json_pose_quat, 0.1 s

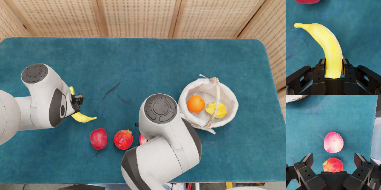R 301 -18 164, 0 0 -100, -99 -12 0, 85. L 387 317 71, 0 0 -100, -55 83 0, 29. Camera 175 11 884, 36 2 -93, 12 -99 2
{"right": {"position": [0.301, -0.018, 0.164], "rotation": [0.001, -0.747, 0.664, 0.002], "gripper": 0.085}, "left": {"position": [0.387, 0.317, 0.071], "rotation": [0.000, -0.289, 0.957, -0.001], "gripper": 0.029}}

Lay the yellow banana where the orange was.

{"right": {"rotation": [0.002, -0.748, 0.664, 0.002]}, "left": {"position": [0.358, 0.376, 0.073], "rotation": [0.002, -0.287, 0.958, -0.001], "gripper": 0.000}}
